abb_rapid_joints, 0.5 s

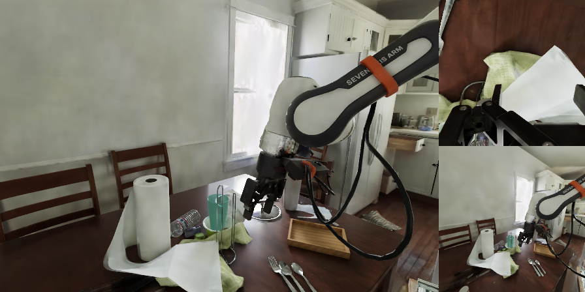R joints 4 -21 5 -151 13 142 8, 441 93 283, 17 15 -97, 13 98 17, 79. Camera 189 575 584, 60 -77 -22, -79 -62 1
MoveAbsJ [4.3,-20.6,5.1,-150.8,13.5,141.8,8.4], vmax, fine, tool0;
g_MoveTo 78.6;

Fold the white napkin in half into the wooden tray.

MoveAbsJ [0.9,-20.9,-2.3,-152.2,10.4,140.2,-6.0], vmax, fine, tool0;
g_MoveTo 71.7;
